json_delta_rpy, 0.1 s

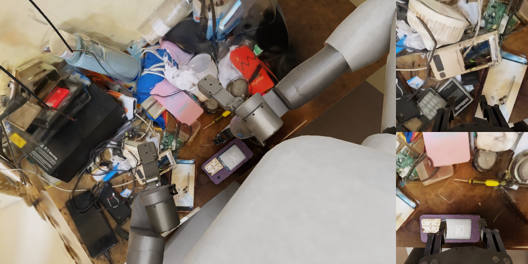R 251 -214 103, 25 -3 -97, -12 -99 0, 51. L 290 11 46, 26 -15 -95, -54 -84 -2, 41. Camera 133 38 940, 20 -23 -95, -76 -65 0

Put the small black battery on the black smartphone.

{"right": {"grip": 0.69}, "left": {"position": {"x": 5.9, "y": -0.2, "z": -1.9}, "rotation": {"roll": 1.5, "pitch": 0.4, "yaw": 1.3}}}
